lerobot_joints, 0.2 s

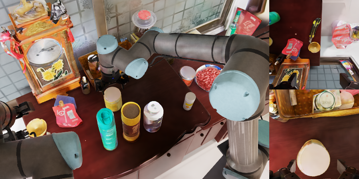R joints 115 -68 95 -117 -90 215, 499 28 131, 0 0 -100, -17 -99 0, 87. L joints 72 -125 112 -104 -82 -16, 381 402 427, 47 0 -88, 1 100 0, 87. Camera -98 252 1118, 47 -27 -84, -49 -87 0
{"right_j1.pos": 114.6, "right_j2.pos": -67.8, "right_j3.pos": 94.5, "right_j4.pos": -116.7, "right_j5.pos": -90.2, "right_j6.pos": 214.8, "right_grip.pos": 99, "left_j1.pos": 71.8, "left_j2.pos": -125.3, "left_j3.pos": 111.9, "left_j4.pos": -103.6, "left_j5.pos": -81.9, "left_j6.pos": -15.7, "left_grip.pos": 100}

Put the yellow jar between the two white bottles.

{"right_j1.pos": 115.0, "right_j2.pos": -66.1, "right_j3.pos": 94.7, "right_j4.pos": -118.6, "right_j5.pos": -90.1, "right_j6.pos": 215.1, "right_grip.pos": 100, "left_j1.pos": 71.8, "left_j2.pos": -125.3, "left_j3.pos": 111.9, "left_j4.pos": -103.6, "left_j5.pos": -81.9, "left_j6.pos": -15.7, "left_grip.pos": 100}
